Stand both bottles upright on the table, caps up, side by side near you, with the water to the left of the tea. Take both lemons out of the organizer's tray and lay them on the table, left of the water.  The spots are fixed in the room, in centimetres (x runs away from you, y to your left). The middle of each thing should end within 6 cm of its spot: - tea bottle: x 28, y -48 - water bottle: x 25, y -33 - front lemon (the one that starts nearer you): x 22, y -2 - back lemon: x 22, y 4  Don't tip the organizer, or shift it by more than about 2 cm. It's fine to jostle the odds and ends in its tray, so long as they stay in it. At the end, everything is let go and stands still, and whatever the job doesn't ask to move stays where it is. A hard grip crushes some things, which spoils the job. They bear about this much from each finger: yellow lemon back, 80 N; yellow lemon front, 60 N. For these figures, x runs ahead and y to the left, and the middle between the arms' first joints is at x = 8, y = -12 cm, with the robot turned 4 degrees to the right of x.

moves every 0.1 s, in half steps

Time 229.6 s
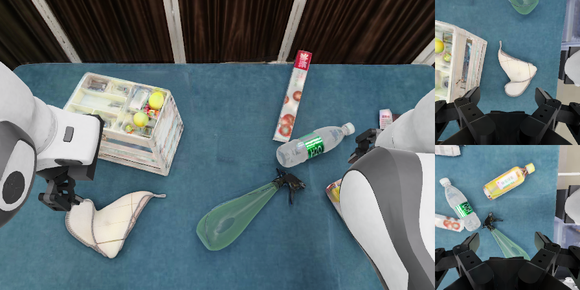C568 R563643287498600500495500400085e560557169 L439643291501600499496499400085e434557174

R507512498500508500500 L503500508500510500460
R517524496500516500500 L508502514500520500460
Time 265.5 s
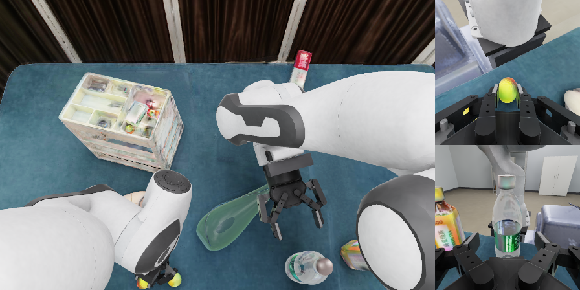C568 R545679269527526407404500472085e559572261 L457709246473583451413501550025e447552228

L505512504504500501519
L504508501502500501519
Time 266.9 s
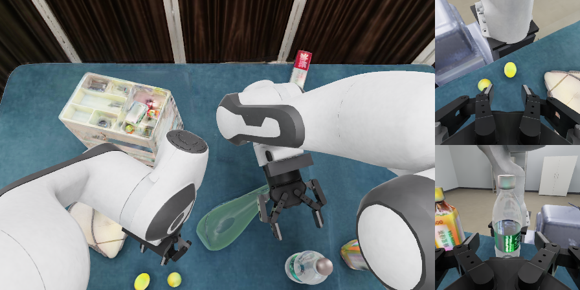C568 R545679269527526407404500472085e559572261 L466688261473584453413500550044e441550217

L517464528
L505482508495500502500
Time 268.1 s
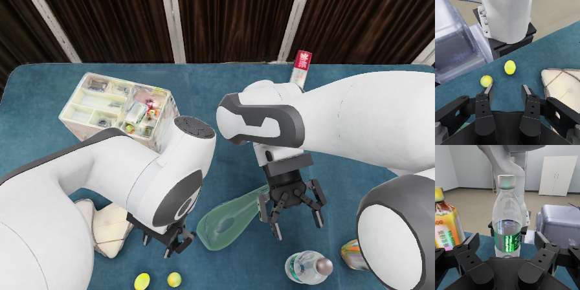C568 R545679269527526407404500472085e559572261 L467685263472583452413500550044e441550218

hold
hold
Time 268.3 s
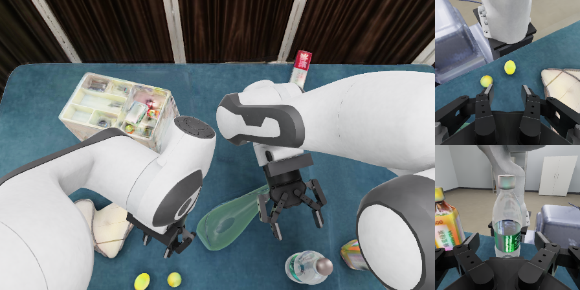C568 R545679269527526407404500472085e559572261 L467685263472583452413500550044e441550218

hold
hold
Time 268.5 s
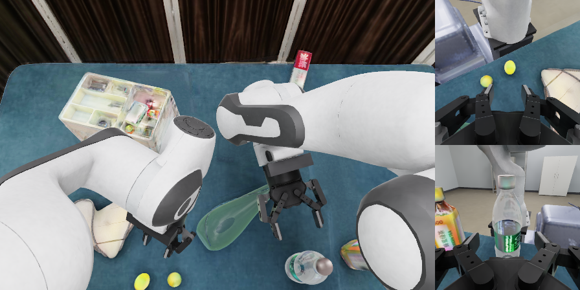C568 R545679269527526407404500472085e559572261 L467685263472583452413500550044e441550218

hold
hold
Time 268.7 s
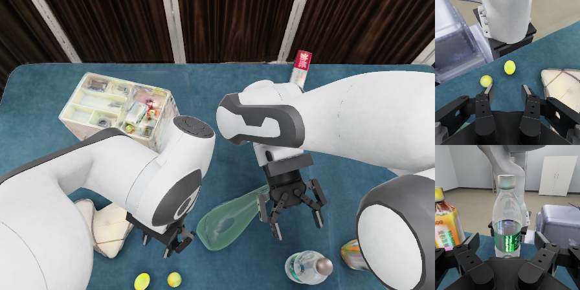C568 R545679269527526407404500472085e559572261 L467685263472583452413500550044e441550218

hold
hold
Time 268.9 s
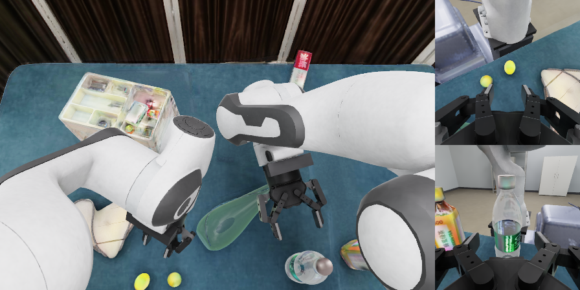C568 R545679269527526407404500472085e559572261 L467685263472583452413500550044e441550218

hold
hold
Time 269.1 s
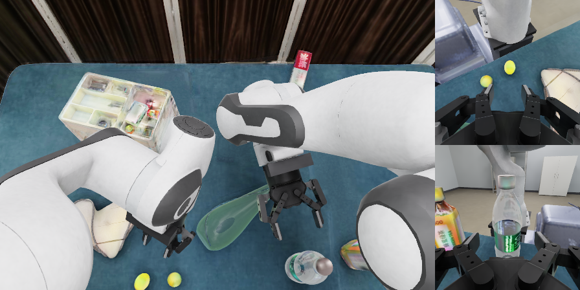C568 R545679269527526407404500472085e559572261 L467685263472583452413500550044e441550218

done
